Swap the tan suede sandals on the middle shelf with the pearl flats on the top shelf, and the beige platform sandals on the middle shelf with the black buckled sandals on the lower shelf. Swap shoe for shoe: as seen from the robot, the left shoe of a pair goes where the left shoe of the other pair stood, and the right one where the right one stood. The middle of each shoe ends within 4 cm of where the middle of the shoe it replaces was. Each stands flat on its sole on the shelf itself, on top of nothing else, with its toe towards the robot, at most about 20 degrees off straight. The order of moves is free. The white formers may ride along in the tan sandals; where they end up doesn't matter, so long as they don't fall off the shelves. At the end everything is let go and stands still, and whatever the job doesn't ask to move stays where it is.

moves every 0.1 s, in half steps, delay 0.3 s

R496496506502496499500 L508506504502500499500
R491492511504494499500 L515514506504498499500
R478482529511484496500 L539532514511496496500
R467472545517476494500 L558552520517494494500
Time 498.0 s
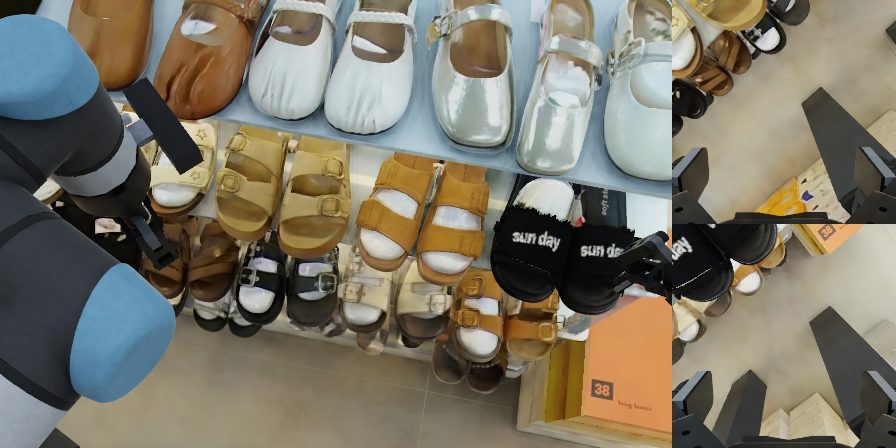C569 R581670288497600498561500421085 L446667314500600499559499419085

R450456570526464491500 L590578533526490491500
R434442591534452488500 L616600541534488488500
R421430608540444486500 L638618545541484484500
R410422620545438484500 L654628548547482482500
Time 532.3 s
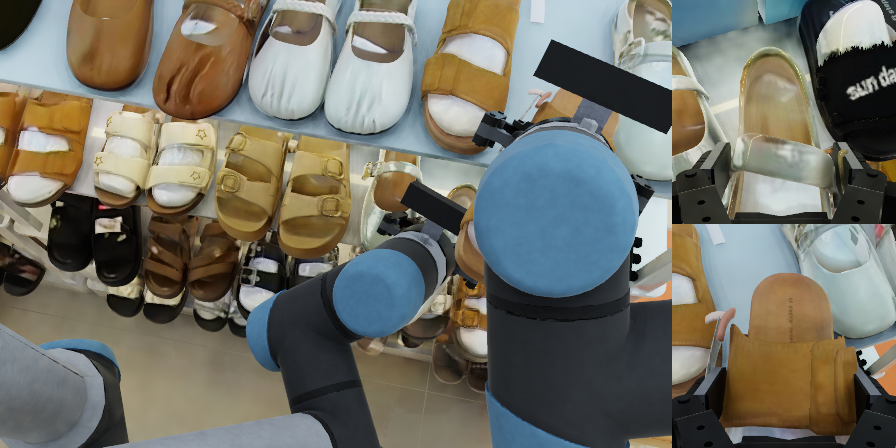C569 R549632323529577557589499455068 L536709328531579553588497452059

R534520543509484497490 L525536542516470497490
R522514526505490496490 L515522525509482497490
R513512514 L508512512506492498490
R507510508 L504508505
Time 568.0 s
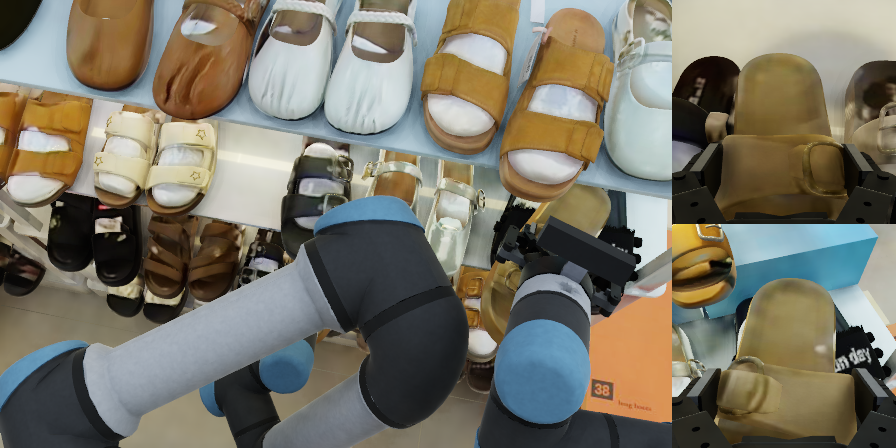C569 R568691317537568563587500450073 L485794340508570571599500489067

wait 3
L501510508
L501518516499502503490
L503532533
L504544547
L504550556
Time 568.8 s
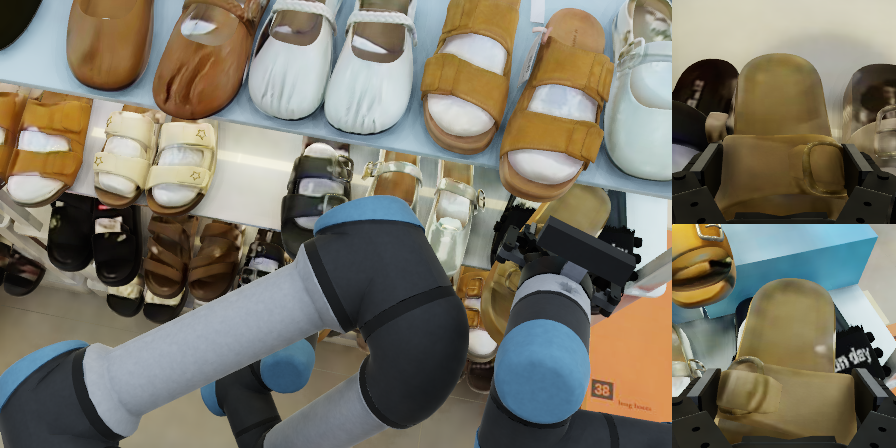C569 R568691317537568563587499450073 L486794341508570571599500489067

L504552562
L503548558
L504544554
L502538544
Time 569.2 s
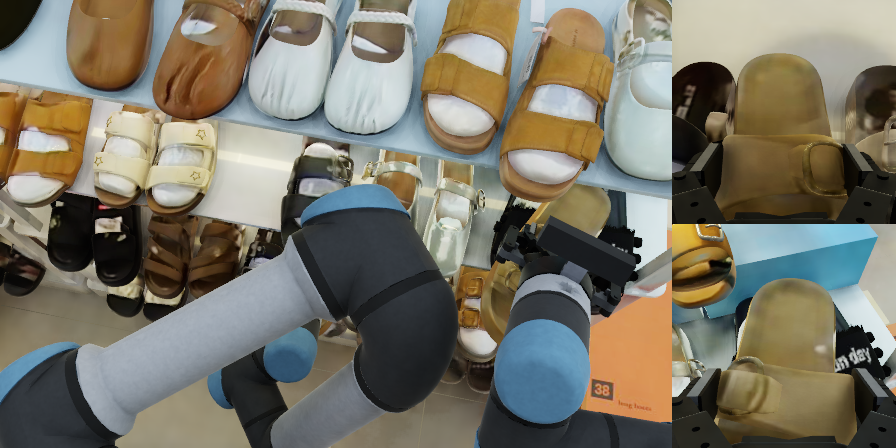C569 R568691317537568563587500450073 L486798346508570571599501488067

L502534535
L500526523
L499518515
L498512507
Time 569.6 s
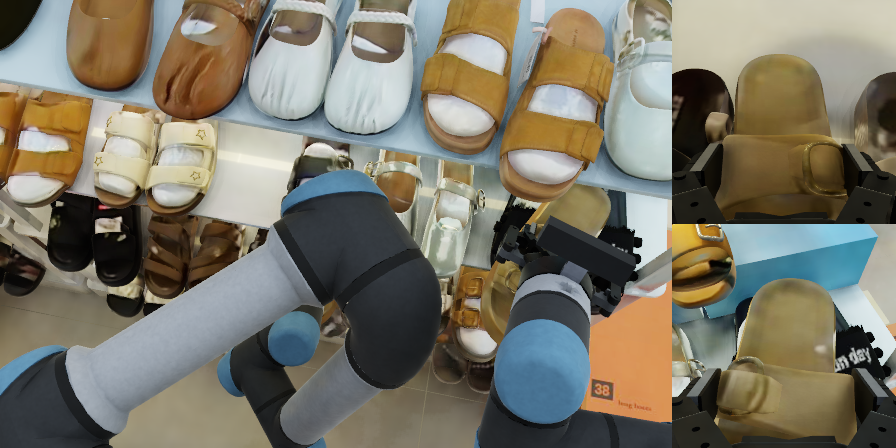C569 R568691317537568563587500450073 L487803353508570571599501488067

L497508503
L496508501
L496506499
L496506499
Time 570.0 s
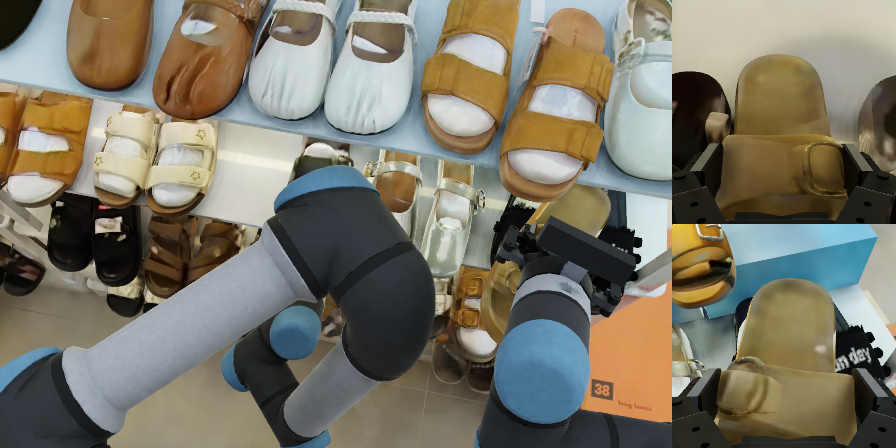C569 R568691317537568563587500450073 L487804354508570571599501488067

L497504499
hold
hold
hold
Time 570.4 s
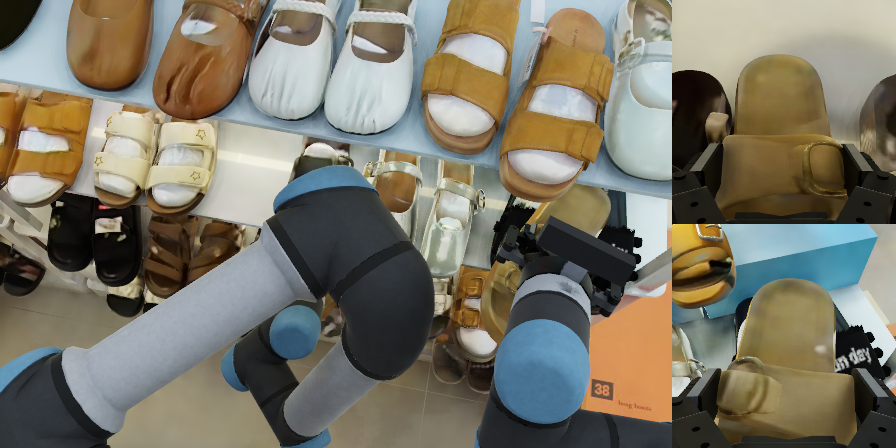C569 R568691317537568563587500450073 L487805354508570571599501488067

L497502499501498502514
L497502499501498502513
L497500499501498502513
L497500499501500502513
L497494492501500502512
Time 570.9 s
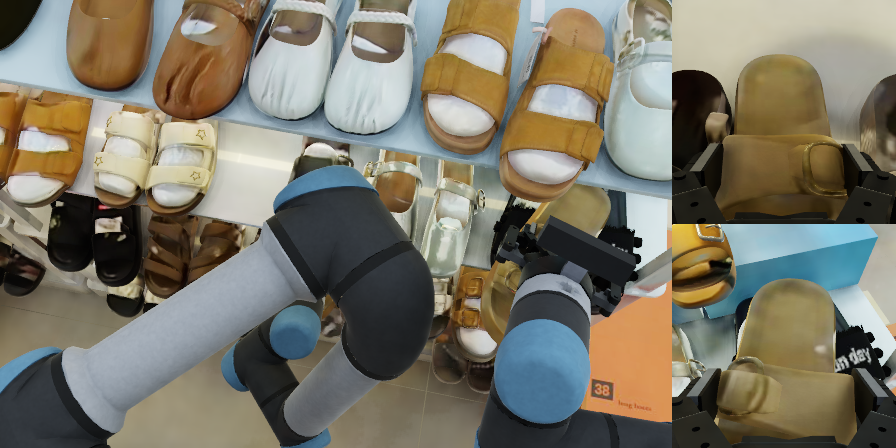C569 R568691317537568563587500450073 L487805354508570571599501488067

L498486488
L496462470
L495440455
L480430450
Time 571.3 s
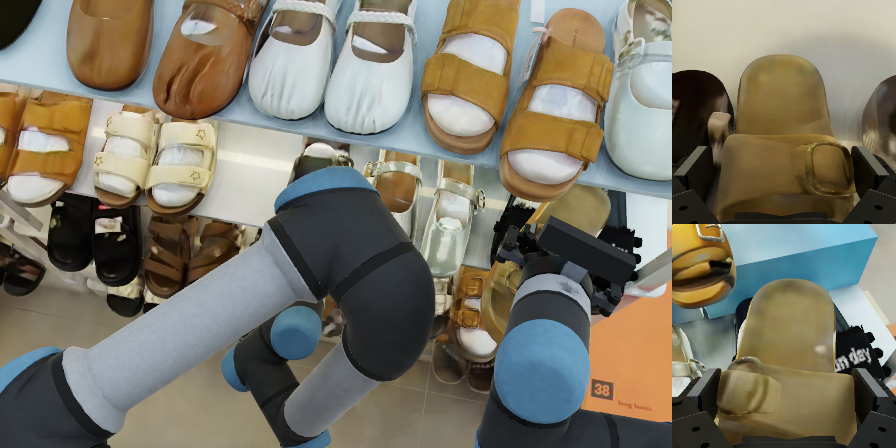C569 R568691317537568563587500450073 L487805354507570571599502488080

L468428450
L431442460499500498505
L399458471495500498505
L382474482492498496505
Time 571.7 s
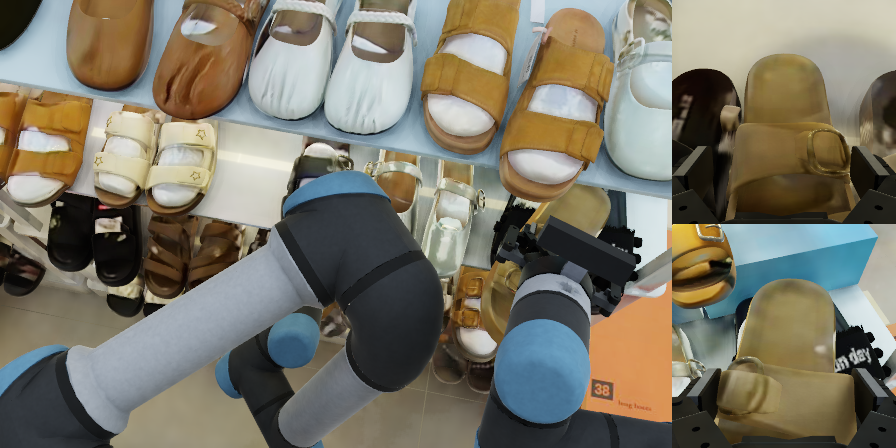C569 R568691317537568563587500450073 L485799349506570571599503488080

L369486488489496498505
L387492492489496498500
L410496495489496499500
L440496497493496498500
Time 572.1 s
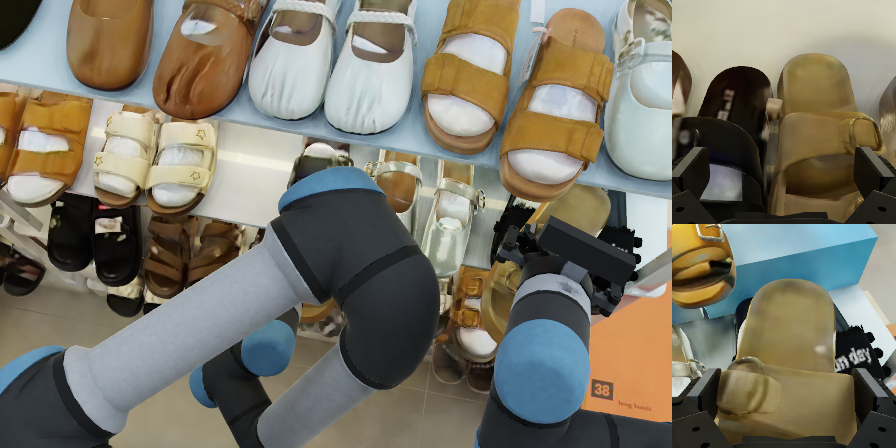C569 R568691317537568563587500450073 L473795346507571570599502489085

L465496497
L480496498
L491498499
L496498499
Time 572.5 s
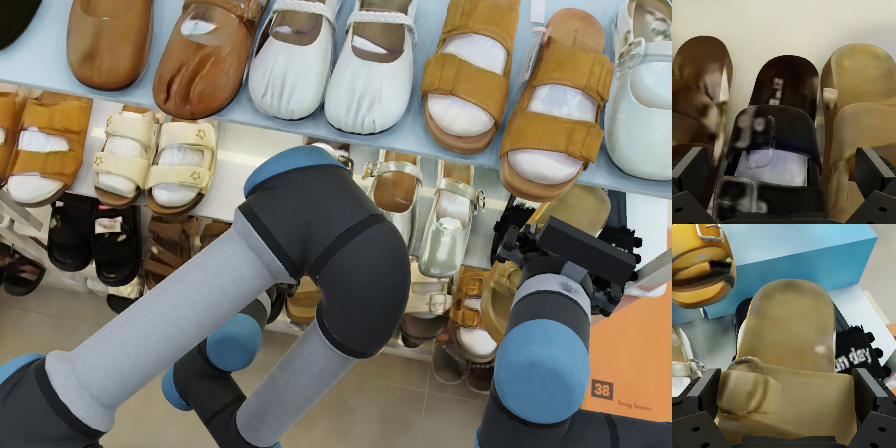C569 R568691317537568563587500450073 L463794345506574567600501491085

hold
hold
hold
hold
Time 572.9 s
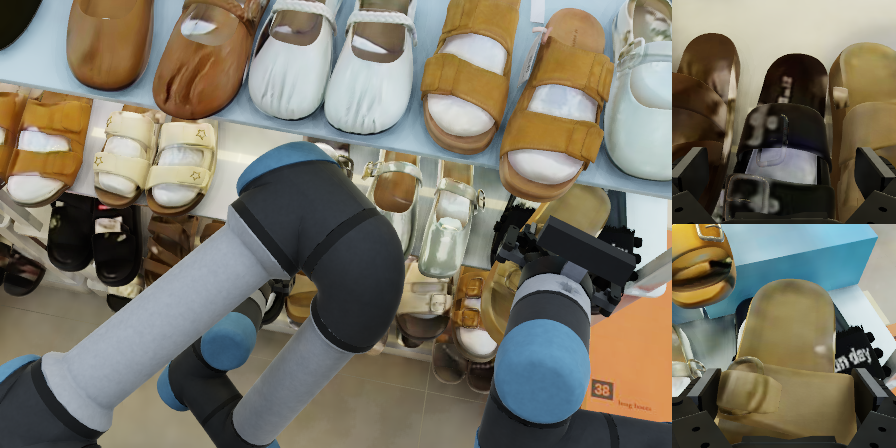C569 R568691317537568563587500450073 L461794345506574567600500491085

hold
L501508502504500501500
L498518507508502499500
L500534519511502501500
L500550532513502500500
L502554542508502499500
L504556547506500500500
L503550546
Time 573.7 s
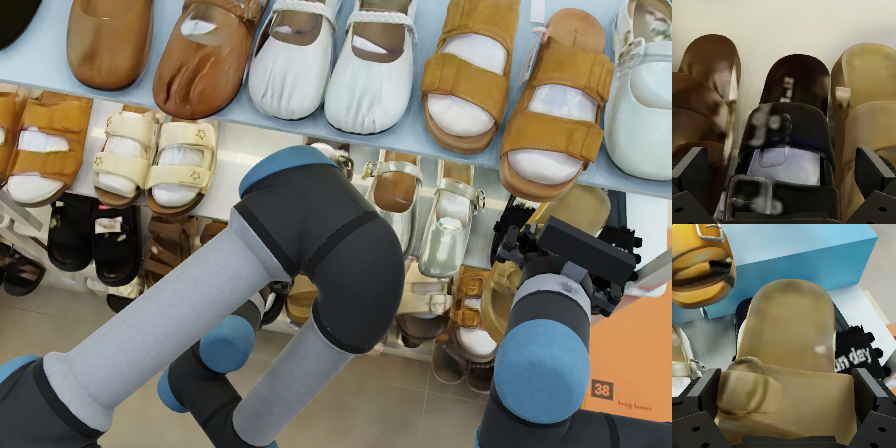C569 R568691317537568563587500450073 L461797346506572569600501490085

L504544541
L504536535
L504530530
L503522520
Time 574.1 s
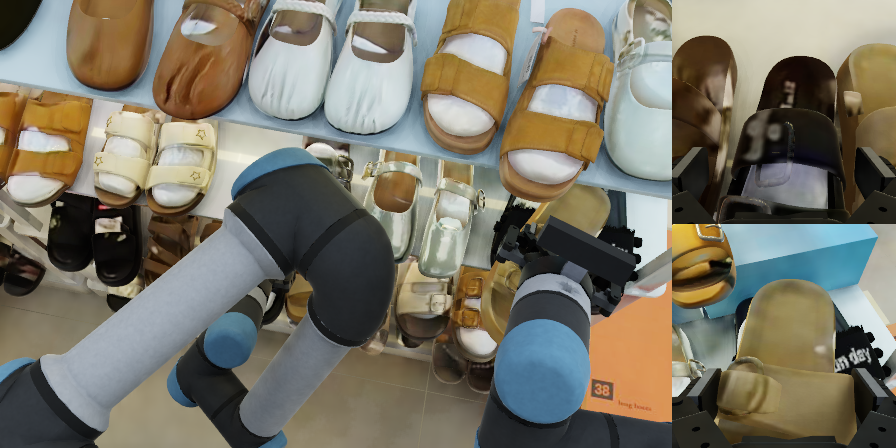C569 R568691317537568563587500450073 L462803352506570571600501490085

L503516514
L503510508500500500460
L503506503500500500460
L503504501500500500460
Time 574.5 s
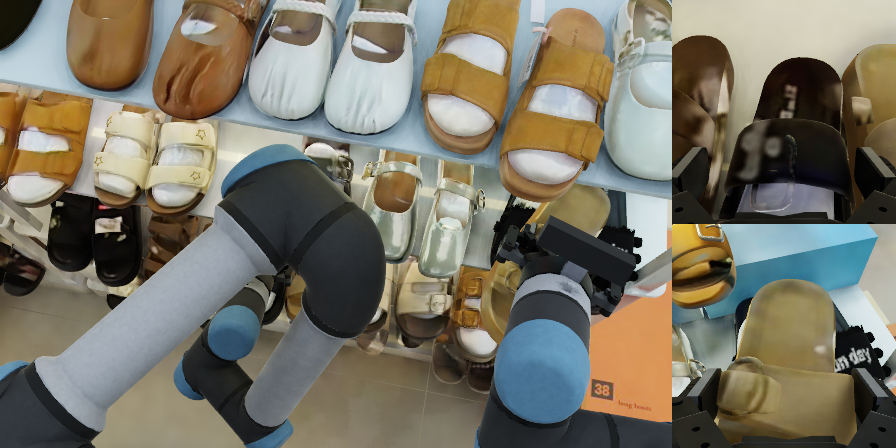C569 R568691317537568563587500450073 L462806355506570571600501490085

L503502501
L502502499500500500460
L502502499500500500460
L502492495500500500460
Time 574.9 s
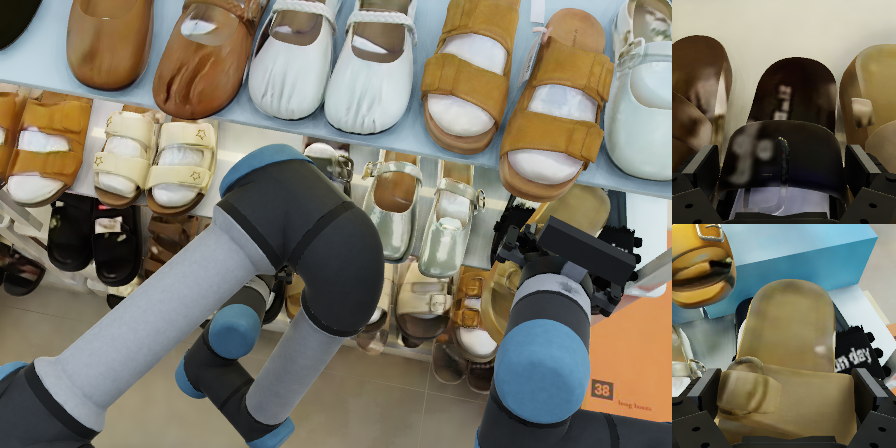C569 R568691317537568563587500450073 L462806355507570571600500490068

L502488493500500500460
L501480491
L501474491
L501470491
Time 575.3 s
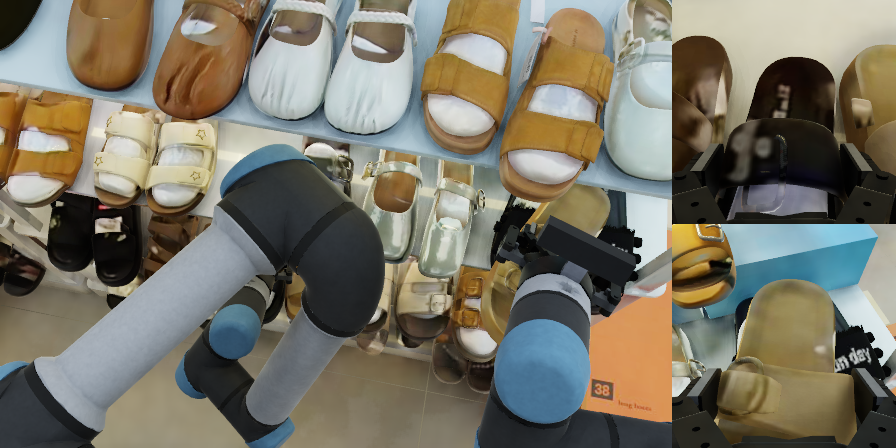C569 R568691317537568563587500450073 L462806355506570571600501490066

L503470490
L504474494
L503480497
L504486499
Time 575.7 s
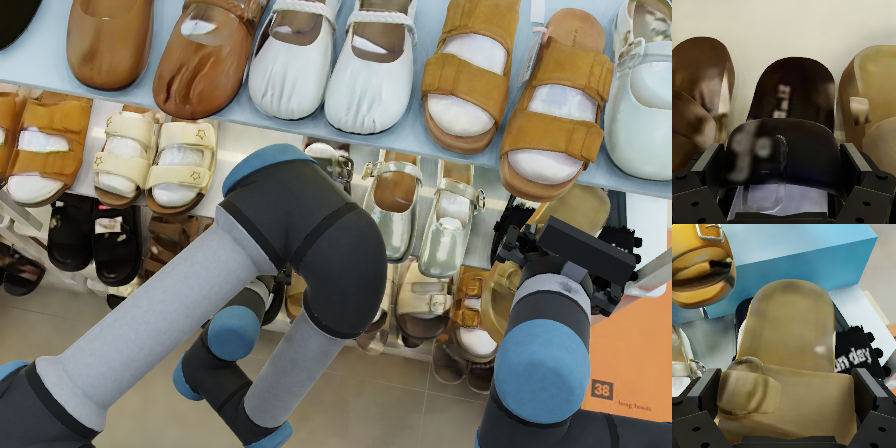C569 R568691317537568563587500450073 L462804353506570571600501490066

L504490501
L504492501
L505492502
L503492503
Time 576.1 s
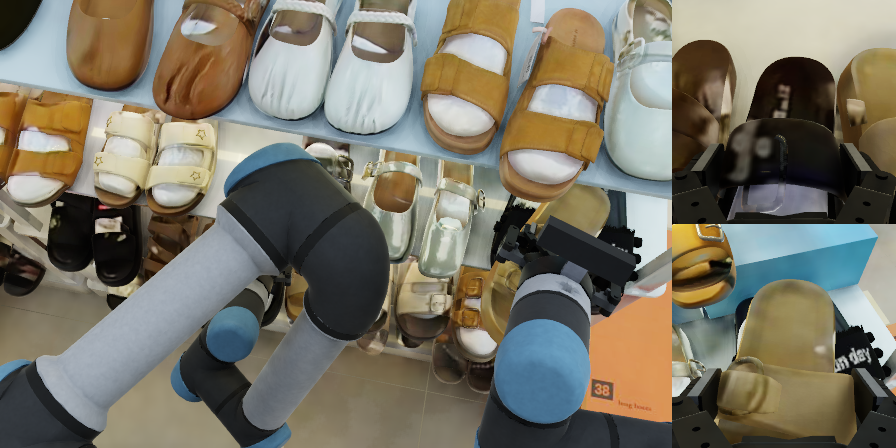C569 R568691317537568563587500450073 L462802353506571571600501490066

L503494501
hold
hold
hold
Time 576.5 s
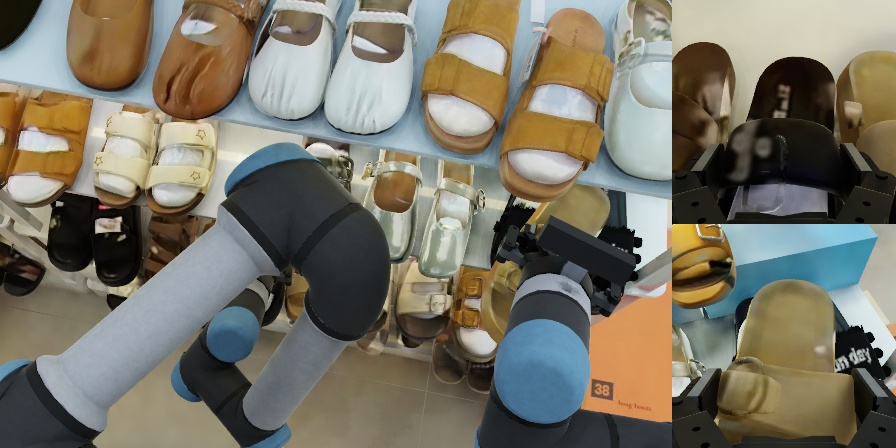C569 R568691317537568563587500450073 L462801353506570571600501490066

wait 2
L499500490
L497498480
L496480476503500503490
L495464474508498506490
L499426484518488502490
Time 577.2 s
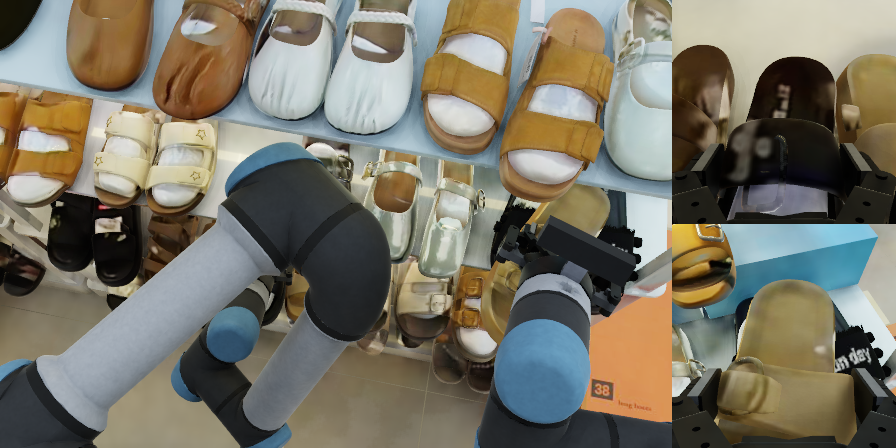C569 R568691317537568563587500450073 L462801353507570571600500490066

L500394494526480502490
L498380501531462491490
L494374506534448482490
L487388500531440479490
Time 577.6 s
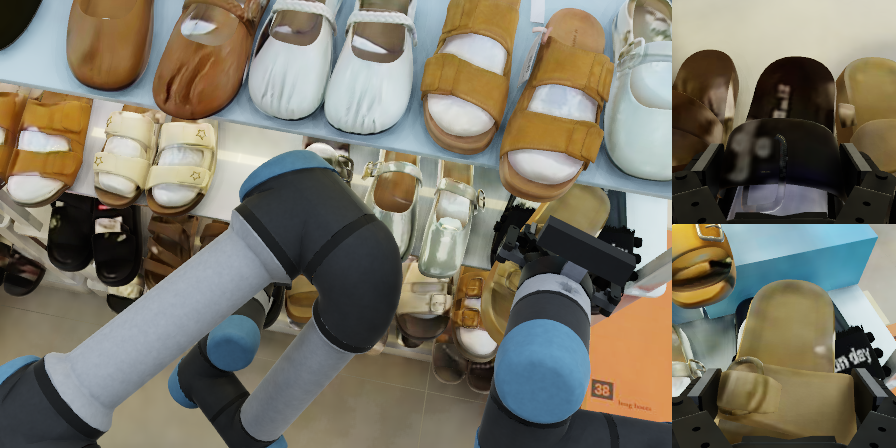C569 R568691317537568563587500450073 L462795350504567574600502493066

L481402494526438478490
L473416482514442485490
L466426474503446490490
L460436463489452498490
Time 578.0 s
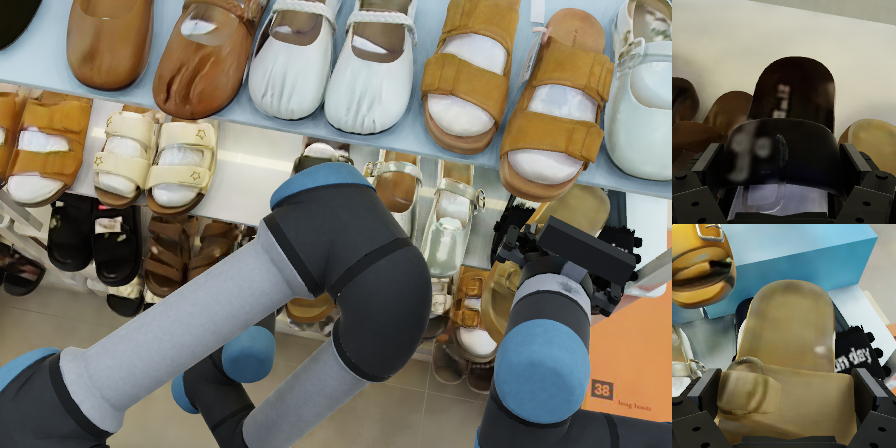C569 R568691317537568563587500450073 L461781350491557582599495515066

L455442454480458503490
L451446445472464505490
L449448437467468509490
L454446433463470509490
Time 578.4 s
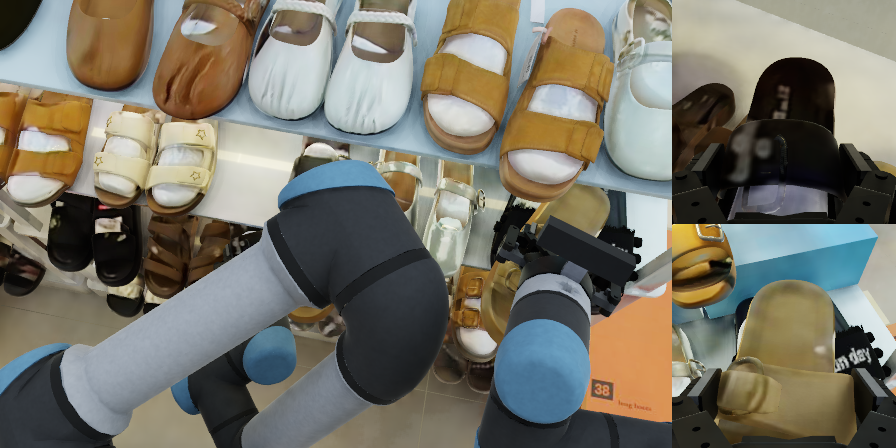C569 R568691317537568563587500450073 L458772347475557578593491536066

L457444430463472509490
L465436430460476507490
L471428428461478503490
L481414426460482499490
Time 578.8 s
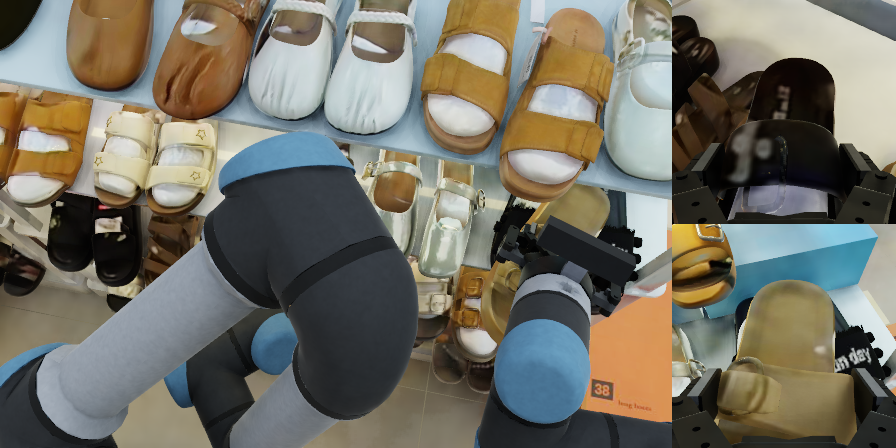C569 R568691317537568563587500450073 L453766340464566566588500548065

L491402425458486495490
L501384423459492491490
L511370420459498487490
L519352421459510480490
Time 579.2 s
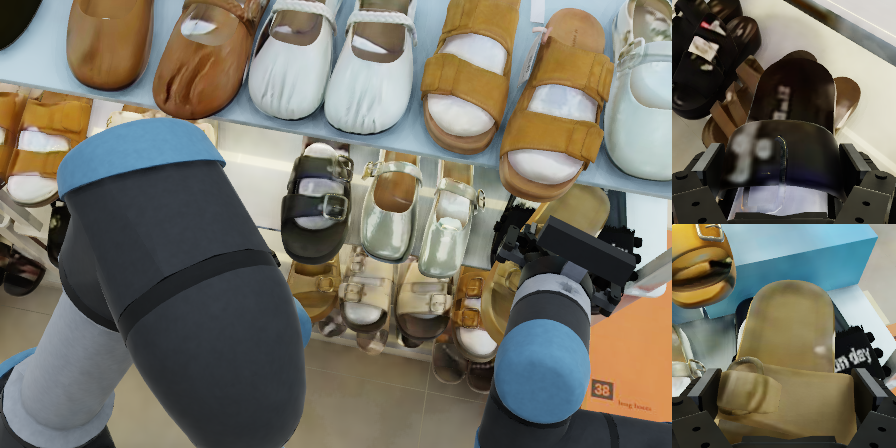C569 R568691317537568563587500450073 L450757332459576551583509555065

L526338423462520475490
L528328442469534472490
L528322459479546471490
L524336490494552477490
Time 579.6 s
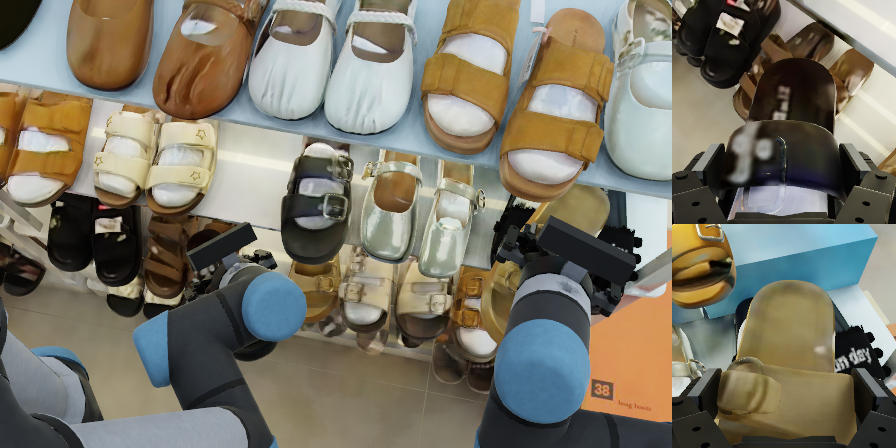C569 R568691317537568563587500450073 L452741323464586537584513552065

L520352516506556481490
L517384549519554487490
L515408575526554491490
L516436596534550495490
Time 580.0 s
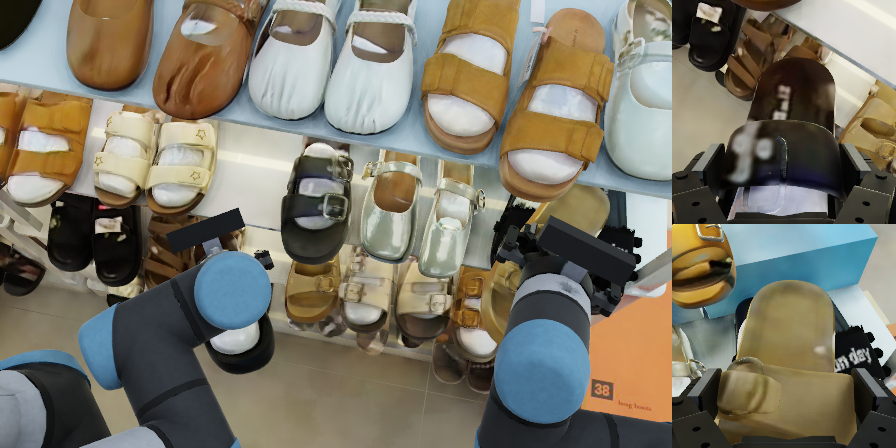C569 R568691317537568563587500450073 L456720319481591536594506535065

L516458609537546498490
L515476611539542501490
L514490609537538502490
L516500602535534503490
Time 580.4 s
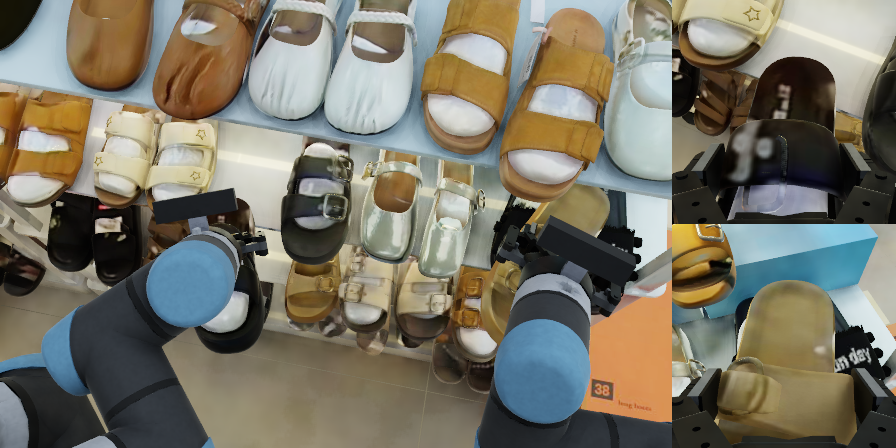C569 R568691317537568563587500450073 L458710328494587549599499513065

L516506596535532503490
L518508583530528502490
L518510572526526502490
L514508554520520502490
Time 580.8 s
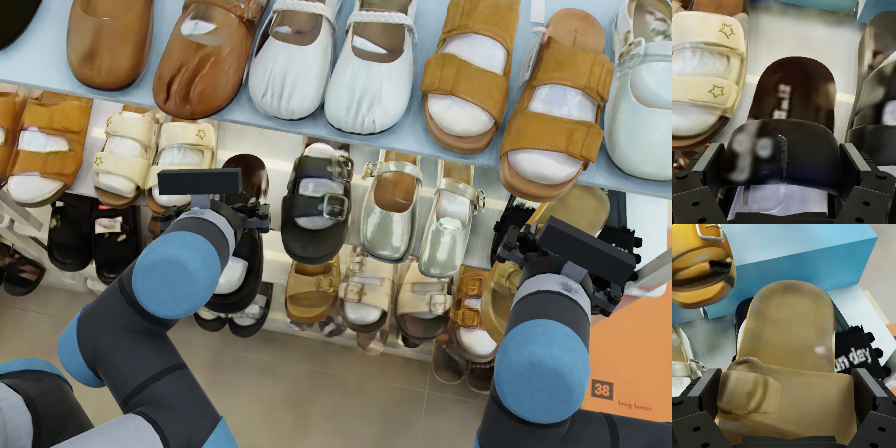C569 R568691317537568563587500450073 L461709341503579562600499497065

L511508538515514501490
L507506525511508501490
L503504516506504500490
L501502510
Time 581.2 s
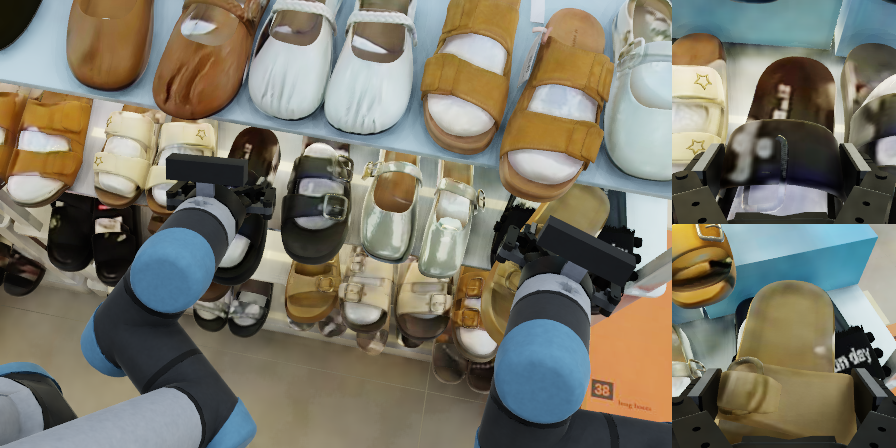C569 R568691317537568563587500450073 L463710349509572569599500487065

L499502504
hold
hold
hold
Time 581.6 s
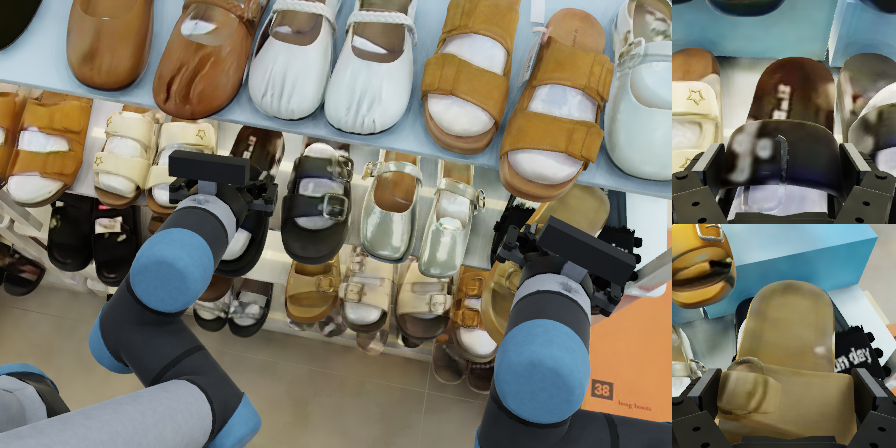C569 R568691317537568563587500450073 L463710351510570571599500485065

L502510512
L503518522
L507530540
L508540552
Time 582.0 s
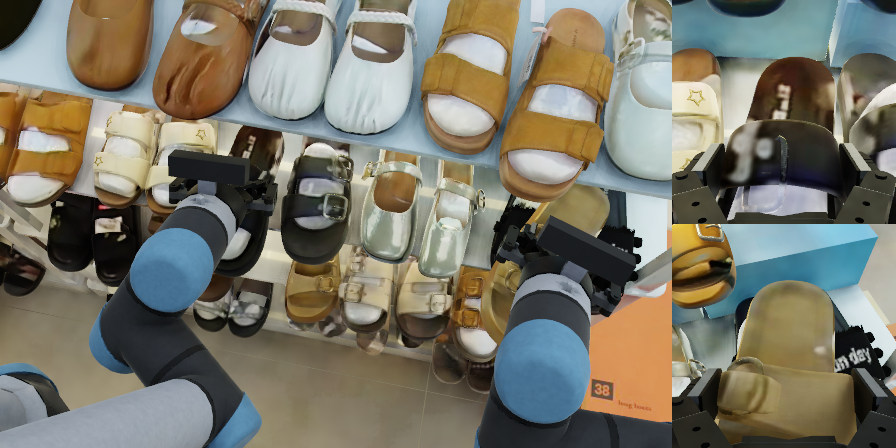C569 R568691317537568563587500450073 L463710351510570571599500485065

L511548562
L511550568
L510548564
L510542560
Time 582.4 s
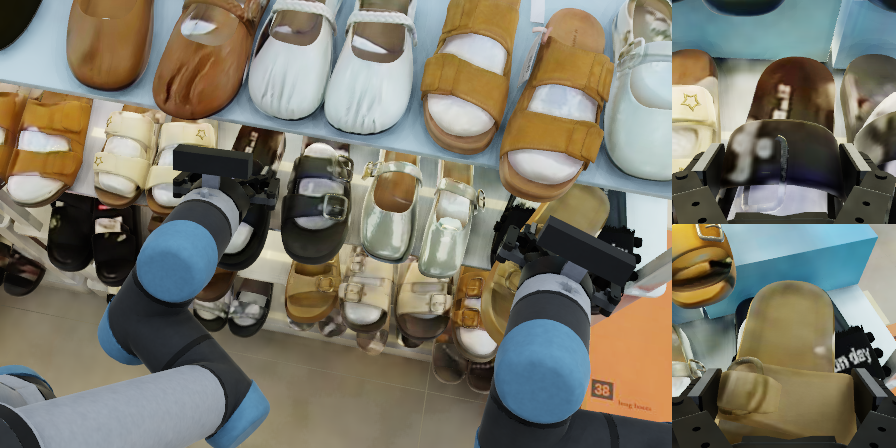C569 R568691317537568563587500450073 L464714356510570571599500485065

L508536548
L507530538
L505522526
L503514516
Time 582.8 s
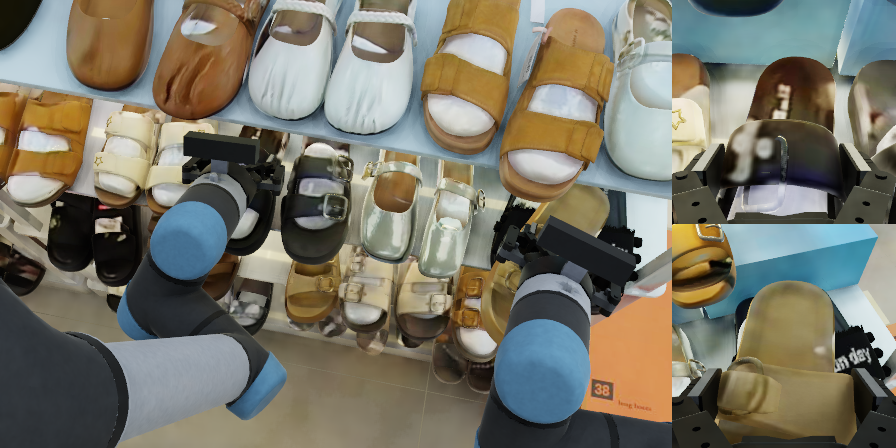C569 R568691317537568563587500450073 L465720363510570571599500485065

L503508509
L502502506
hold
hold
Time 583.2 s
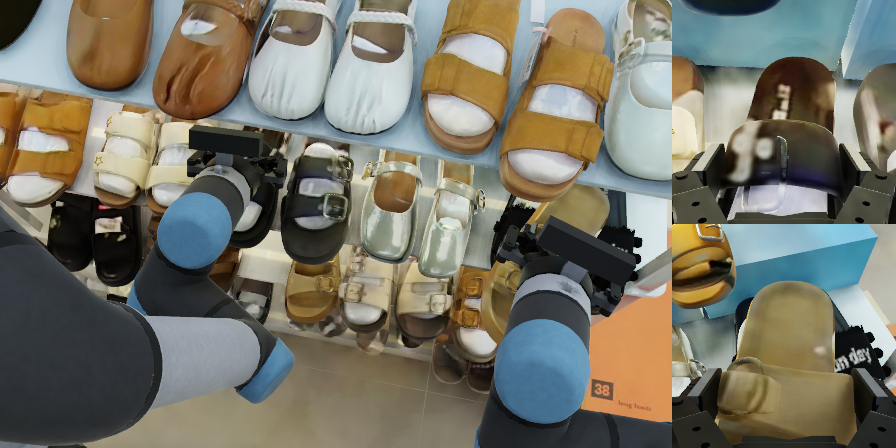C569 R568691317537568563587500450073 L465722366510570571599500485065

hold
hold
hold
hold
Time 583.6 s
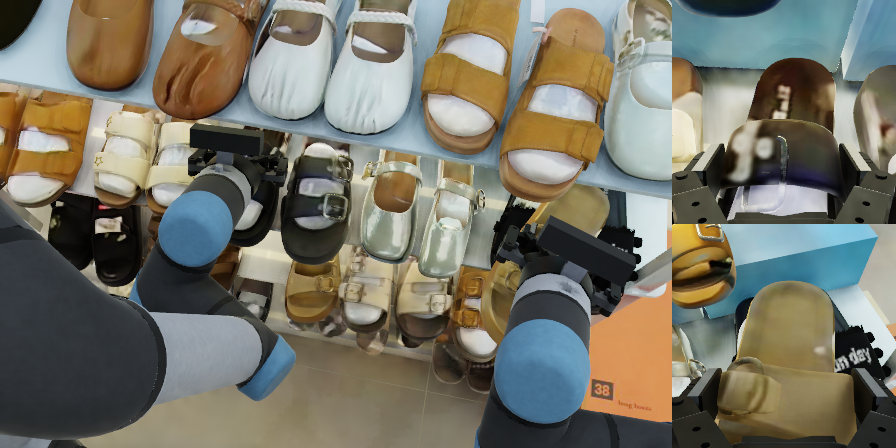C569 R568691317537568563587500450073 L466722367510570571599500485065

L499500498498500501514
L499500498498500501514
L499498498498500501514
L499498498500500500514
R490500497 L499496496500500500513
R480502492499498498490 L500494494
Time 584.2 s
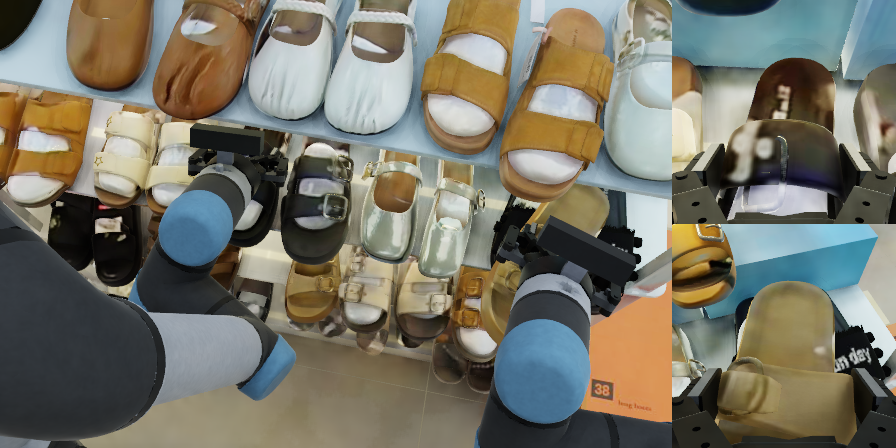C569 R568691317537568563587500450073 L466722367510570570599501485067

R461506484499496498490 L497474480
R445510477501494497490 L495454466
R416516465501490496490 L482436436498504501500
R393520454502486495490 L467426412499506503500
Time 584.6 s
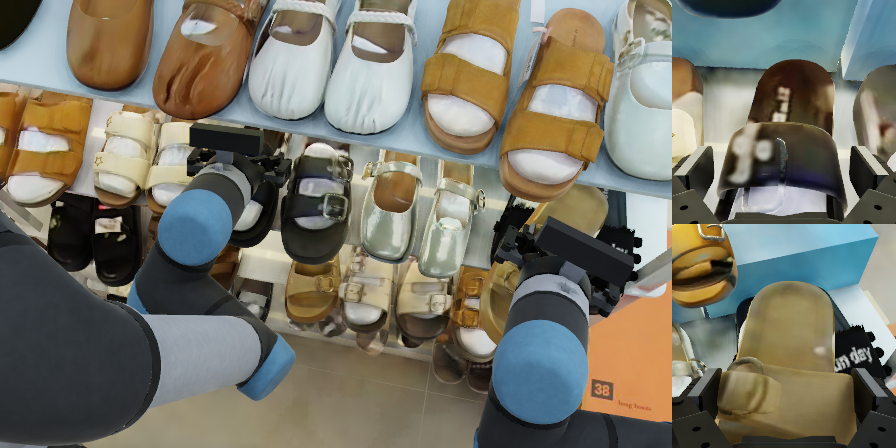C569 R566691317537568564587499450073 L466721366510570571599500485080

R360534438501480496490 L438426401496512501506
R332548425501474497490 L412430397494516502506
R313568412496470499490 L385438417492520501506
R304584405492468501490 L364442437491524499506
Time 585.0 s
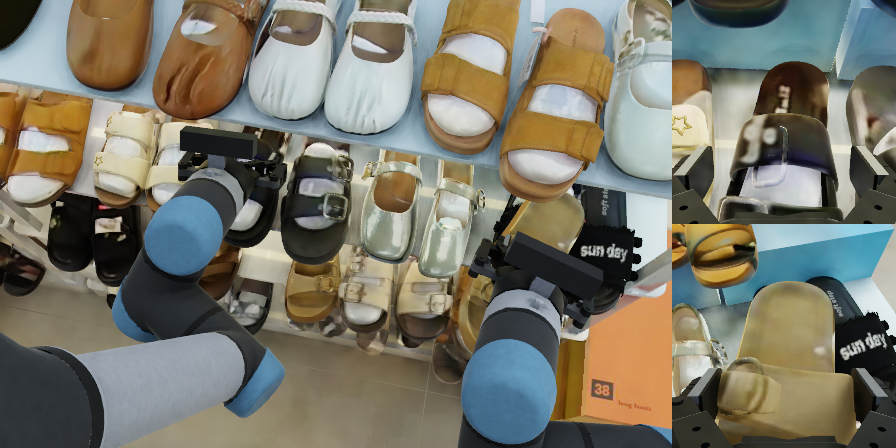C569 R556693313535567566589498454073 L463713359511570570599500484080

R304608405486468503490 L346444458492526501500
R307626406482468504490 L333444475494526500500
R318650425480472503490 L324444487497528499500
R327668446476476504490 L318440495502528499500
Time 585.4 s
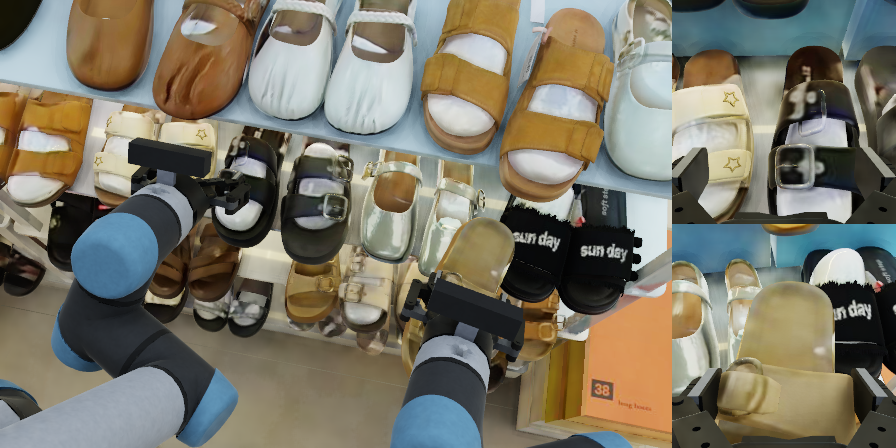C569 R533701303527568568594497466073 L449705350517573566597500475085

R335680481478482503490 L325442501506528498500
R341688512482486502490 L332442503508526499500
R346684545488488502490 L362452503508522499500
R350678569494488502490 L387462505508518499500
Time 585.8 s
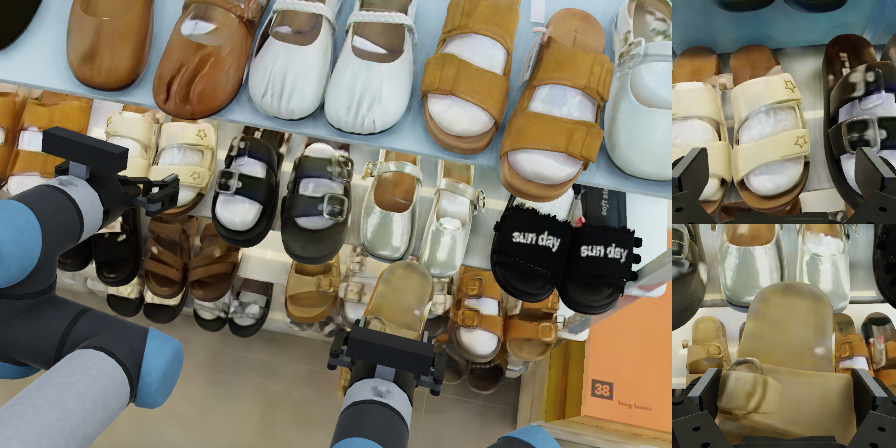C569 R512719295518575564597497477072 L428699348525574563593499464085

R351672589503486503490 L425476503506512498500
R352666604508486506490 L454486503504506499500
R355664618513484506490 L475494502
R355664626515484507490 L490500501
